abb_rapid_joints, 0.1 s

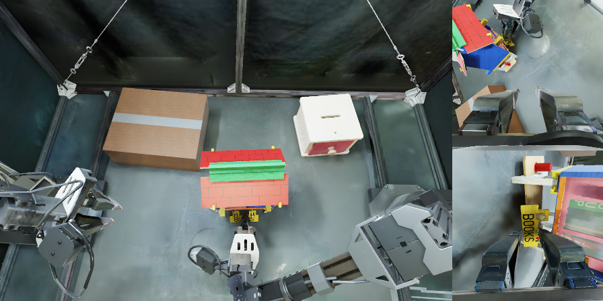R joints 24 41 -5 -52 88 43, -17 -29 48, 85 2 -52, 52 2 85, 22. L joints -34 -45 43 25 67 1, -45 247 240, 8 -56 -82, -75 51 -42, 22. Camera -154 8 792, 42 3 -91, 3 -100 -1
T_ROB_R: MoveAbsJ [24.2,41.2,-5.1,-51.5,87.9,43.0], vmax, fine, tool0;
T_ROB_R: g_MoveTo 22.4;
T_ROB_L: MoveAbsJ [-34.3,-45.4,42.8,24.7,67.4,0.9], vmax, fine, tool0;
T_ROB_L: g_MoveTo 22.5;

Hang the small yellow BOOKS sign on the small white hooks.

T_ROB_R: MoveAbsJ [24.3,41.2,-5.0,-51.4,88.0,43.1], vmax, fine, tool0;
T_ROB_R: g_MoveTo 34.5;
T_ROB_L: g_MoveTo 23.4;
